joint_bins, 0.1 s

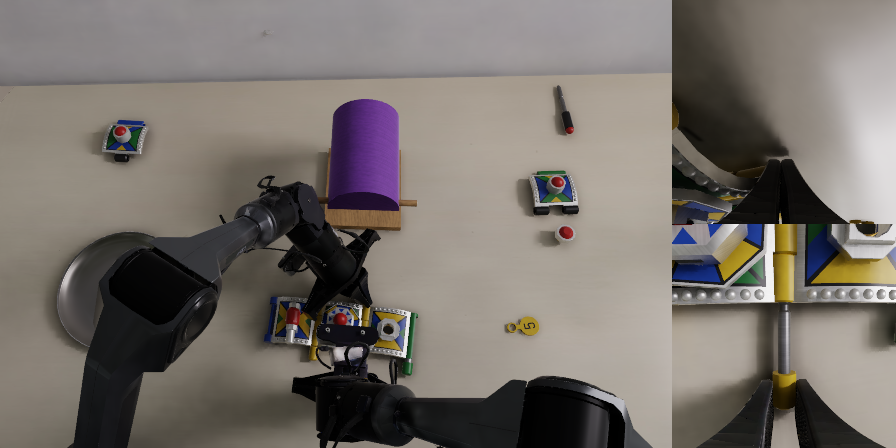R joints 67 113 -58 -22 42 98, 145 -7 18, 24 -8 -97, -14 -99 4, 12. L joints -32 131 -84 -43 59 -58, 281 -18 17, -33 -46 -82, 80 -60 1, 0. Camera 10 -1 872, 43 3 -90, 1 -100 -3

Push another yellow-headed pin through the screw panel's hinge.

128 131 122 132 136 123 0 128 128 128 128 128 128 0
